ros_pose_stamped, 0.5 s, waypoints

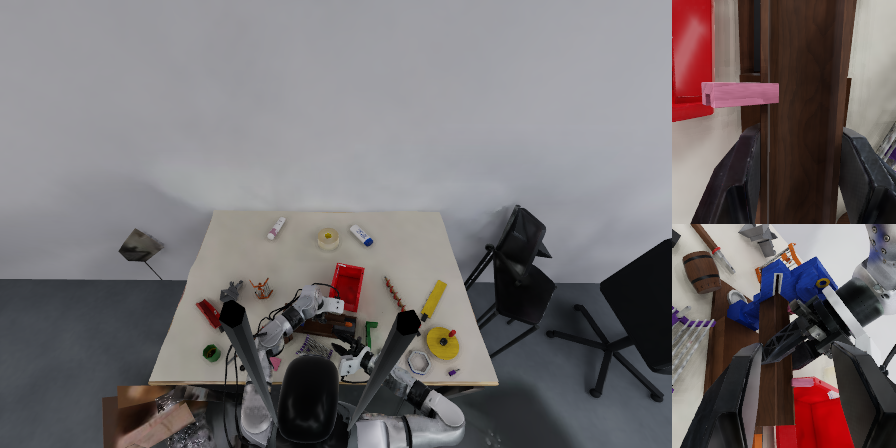R 242 -39 165, 53 82 -20, 57 -17 81, 36. L 348 7 79, -2 -24 -97, -100 8 0, 37. Camera -49 -47 1061, 65 3 -76, 6 -100 1
right_pose: {position: {x: 0.2416, y: -0.0386, z: 0.1652}, orientation: {x: -0.430, y: -0.644, z: -0.633, w: 0.010}}
right_gripper: {position: 0.0357}
left_pose: {position: {x: 0.3485, y: 0.0066, z: 0.0788}, orientation: {x: 0.673, y: -0.730, z: 0.081, w: 0.088}}
left_gripper: {position: 0.0369}

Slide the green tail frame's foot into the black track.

right_pose: {position: {x: 0.2528, y: -0.0396, z: 0.1623}, orientation: {x: -0.311, y: -0.778, z: -0.545, w: -0.032}}
right_gripper: {position: 0.0362}
left_pose: {position: {x: 0.3487, y: 0.0065, z: 0.0790}, orientation: {x: 0.674, y: -0.729, z: 0.081, w: 0.088}}
left_gripper: {position: 0.0000}
